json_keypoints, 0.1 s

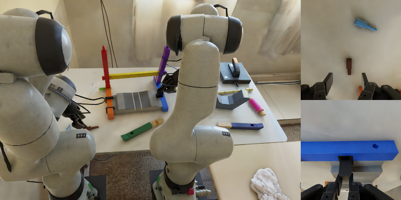R 507 -219 72, -5 71 -70, -100 -7 0, 17. L 319 183 70, 9 -37 -93, 97 24 0, 58. Camera -317 -1 922, 66 -13 -74, -12 -99 7
{"right": {"points": [512.7, -304.0, 156.1, 525.0, -217.4, 71.8, 488.2, -220.0, 71.9]}, "left": {"points": [308.1, 227.1, 181.0, 356.7, 192.2, 69.9, 281.4, 173.6, 70.0]}}

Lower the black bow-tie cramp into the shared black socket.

{"right": {"points": [513.1, -304.6, 148.0, 517.0, -219.1, 63.3, 497.0, -220.5, 63.4]}, "left": {"points": [308.1, 226.9, 181.0, 356.8, 192.1, 70.0, 281.1, 173.3, 70.0]}}
